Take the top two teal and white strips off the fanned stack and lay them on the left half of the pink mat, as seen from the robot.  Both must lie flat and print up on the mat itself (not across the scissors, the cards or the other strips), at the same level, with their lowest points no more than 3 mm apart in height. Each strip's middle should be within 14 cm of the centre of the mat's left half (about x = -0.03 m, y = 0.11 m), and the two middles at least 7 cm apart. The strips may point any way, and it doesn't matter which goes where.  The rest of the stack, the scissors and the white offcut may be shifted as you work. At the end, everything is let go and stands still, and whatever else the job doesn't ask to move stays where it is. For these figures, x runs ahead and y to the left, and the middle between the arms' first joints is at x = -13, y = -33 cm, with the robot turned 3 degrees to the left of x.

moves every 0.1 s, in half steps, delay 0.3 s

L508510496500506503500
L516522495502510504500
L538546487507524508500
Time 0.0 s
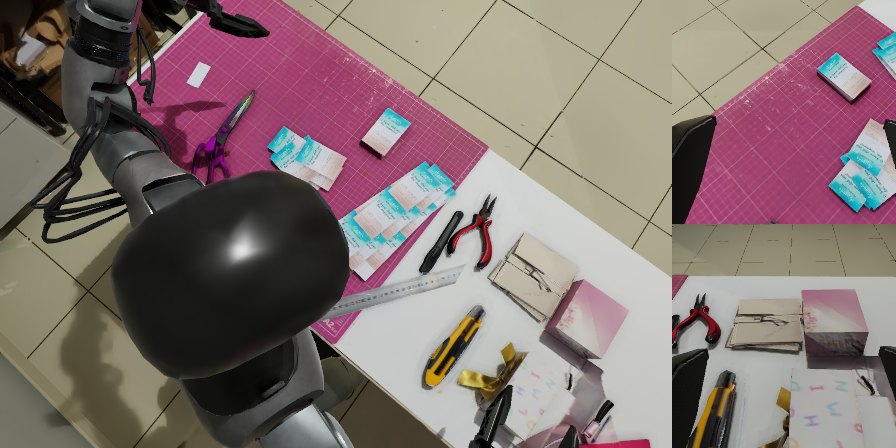C576 R564645229552528580583506444082e503653199 L477627358580559508511498401082e427620318

L556566477510536513500
L576584460515552517495e513494510
L586592451517560518495e522484517
L594582434519568515494
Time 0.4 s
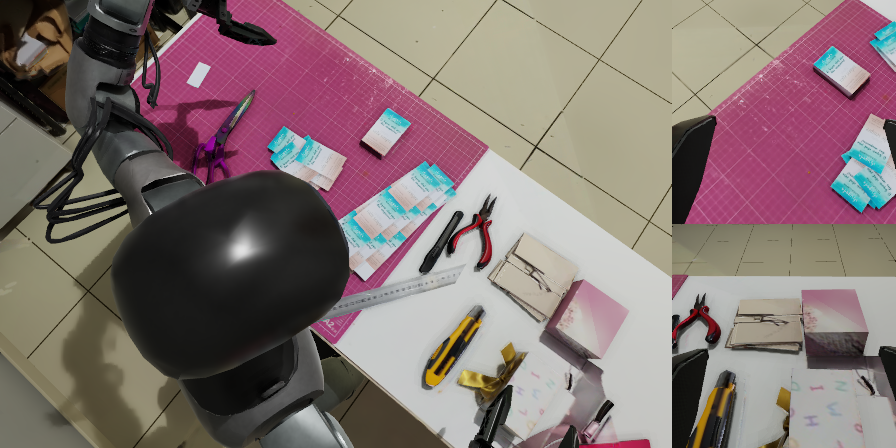C576 R564645229552528580583506444082e503653199 L481632357579561503503500400082e428620319

L594574428520568510500
L584568421521568512500
L579564415521570512500
L566562409521570512495
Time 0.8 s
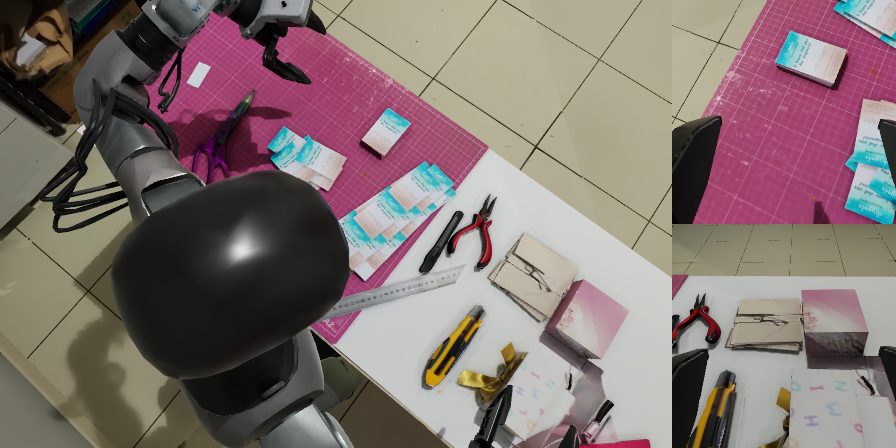C576 R564645229552528580583506444082e503653199 L496645348570569483468510406076e433619322

L554568408523570516495
L541566405529572518495
L542548411534574511500
L533538415538576509500
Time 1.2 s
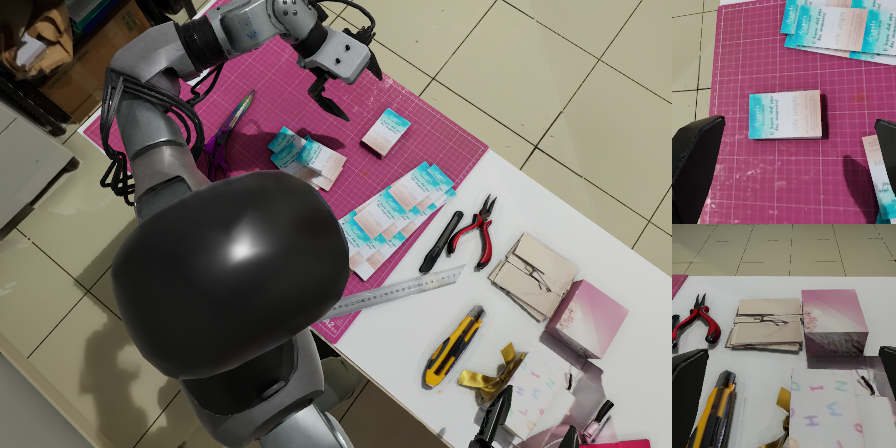C576 R564645229552528580583506444082e503653199 L512652334559574466433521429072e444619326

L529532416539578505500
L519530424542580505500
L512530426543582503500
L503526437543582503494e562490495
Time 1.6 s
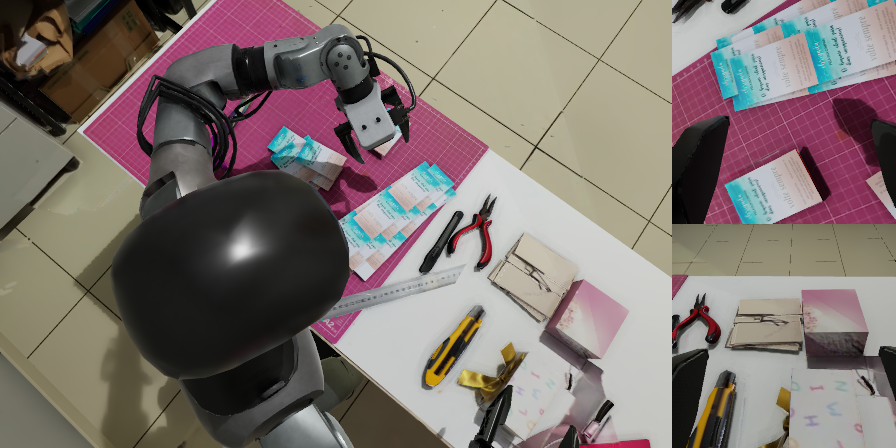C576 R564645229552528580583506444082e503653199 L520660317537583459408526470069e456627328

L497526445545582504494e559482495
L486528459545582507494
L481532462545582510500
L480524480544572506500
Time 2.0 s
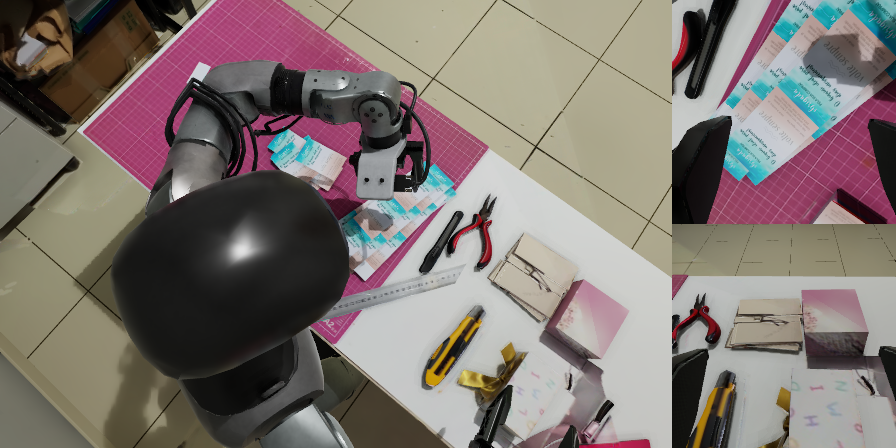C576 R564645229552528580583506444082e503653199 L522665304517593467406525522065e468629327

L483518487540564503500
L488510493530546501500e525472497
L495504494522534497500e521466499
L497500498512518497500
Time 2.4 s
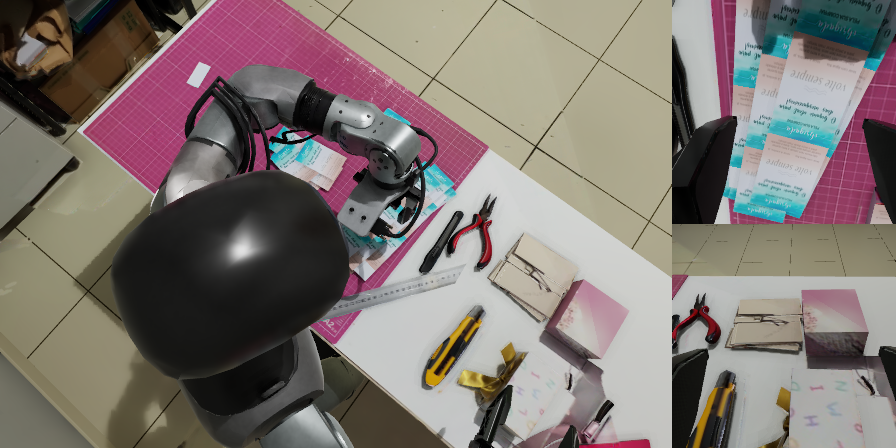C576 R564645229552528580583506444082e503653199 L518671298500599489427508568061e476627325

L498502496506510499500
L506494499
L508492499
L508492499
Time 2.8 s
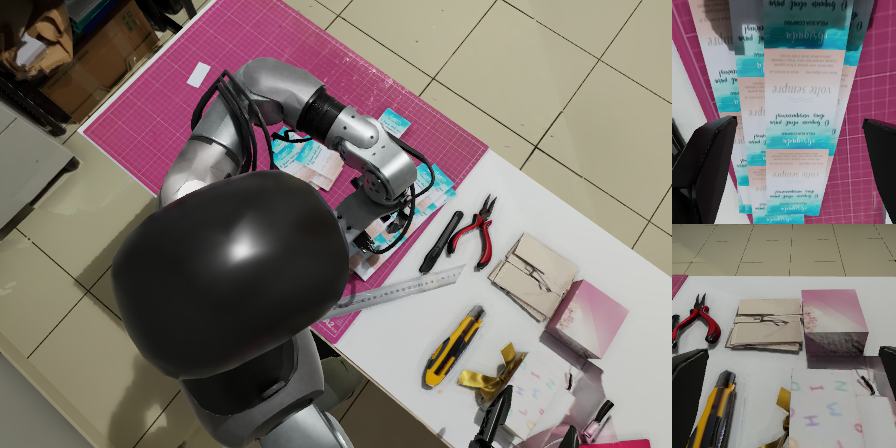C576 R564645229552528580583506444082e503653199 L517672297499600498437500578061e479624325

L508492499
L507494498
L504496498
hold
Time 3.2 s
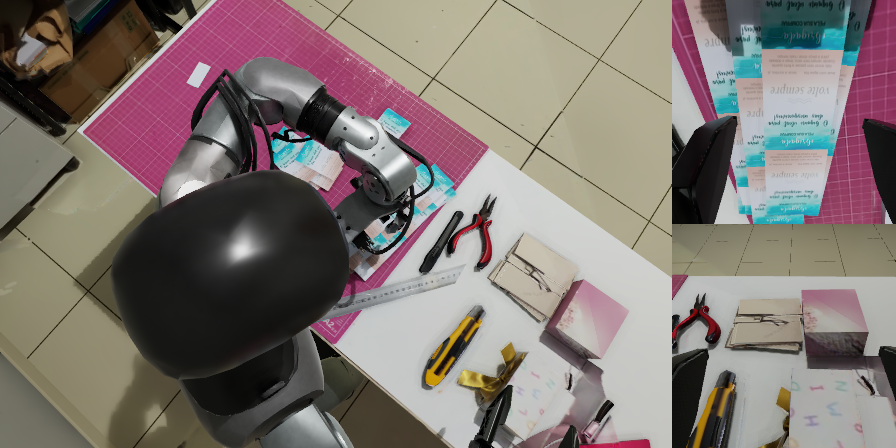C576 R564645229552528580583506444082e503653199 L517672298499600499438500578061e479624325

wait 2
L502512504
L504524508498500499500
L506544515496498499500
L508556519e498506499
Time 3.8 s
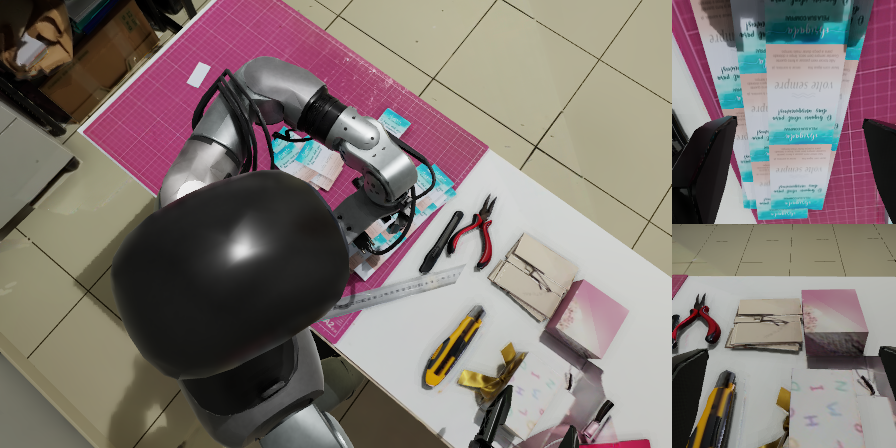C576 R564645229552528580583506444082e503653199 L518672297500600500439500579061e479624325

L506544515e503498500
L500536513500498500500
L498534506
L499528504
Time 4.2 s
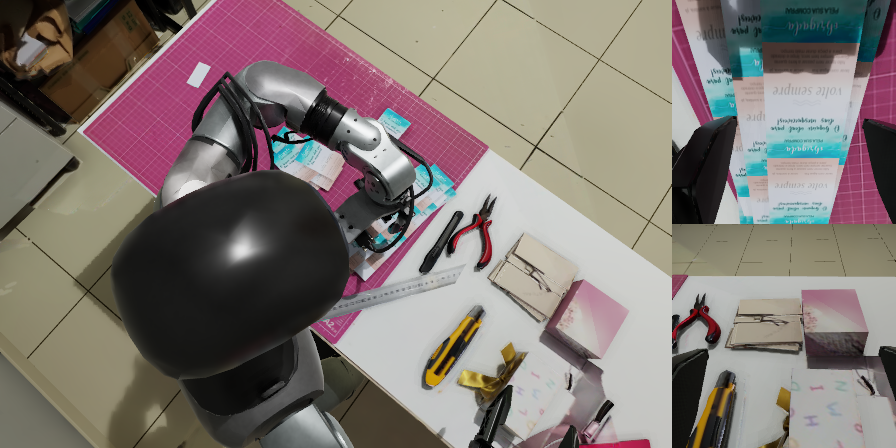C576 R564645229552528580583506444082e503653199 L519678299502600497439503579061e479625325

L499518504
L498510503
L498506503
L498504503
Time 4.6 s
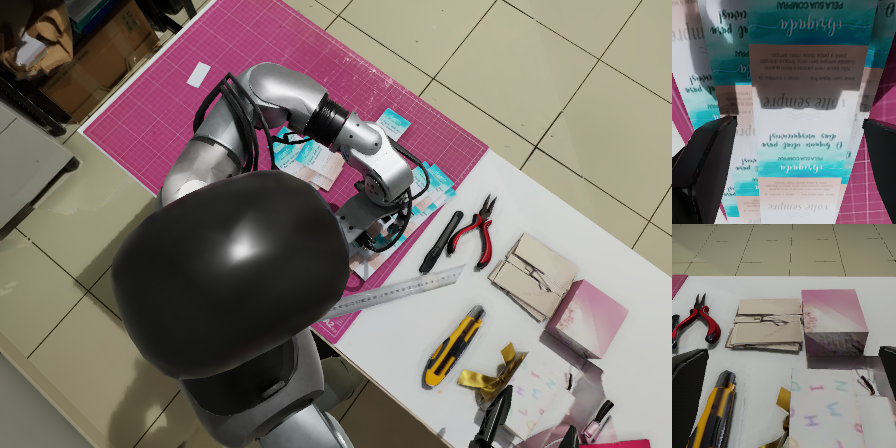C576 R564645229552528580583506444082e503653199 L519683300502600497439504579061e479626324

L498504503
L497504500
hold
L499502502500500500482
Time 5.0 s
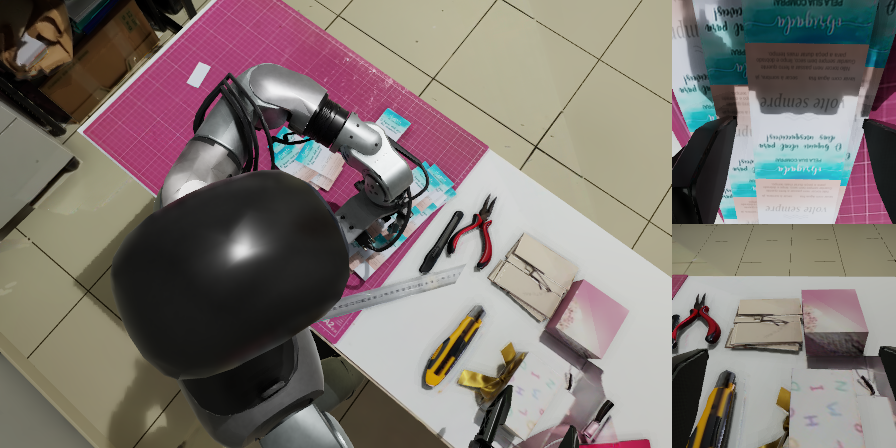C576 R564645229552528580583506444082e503653199 L519684300502600497438503579061e479626324

L500500500500500500482
L499500502500500500490
L499500502500500500494
L499500502500500500494
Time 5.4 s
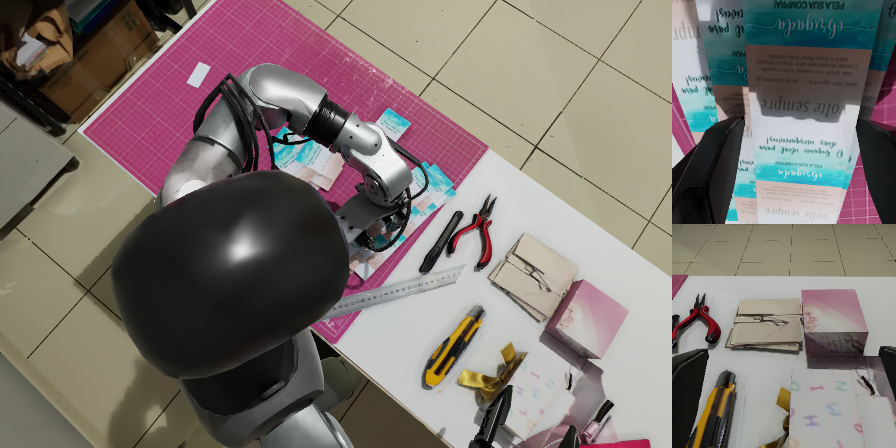C576 R564645229552528580583506444082e503653199 L519684300502600497438504579052e479626324

L499500502500500500494
L499492502500500500504
L499484502
L500464500
L504448495
L503458492
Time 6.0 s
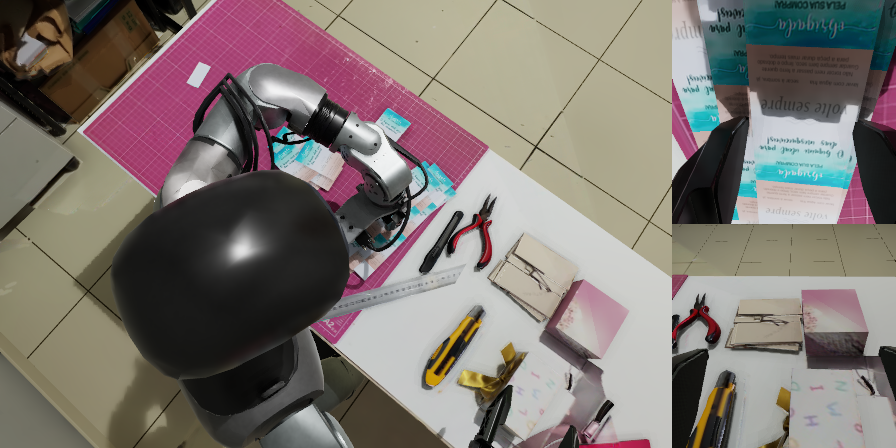C576 R564645229552528580583506444082e503653199 L519684300502600497438503579049e479626324

L503478492e503480502
L502492494e504486501
L500496497
L498500496
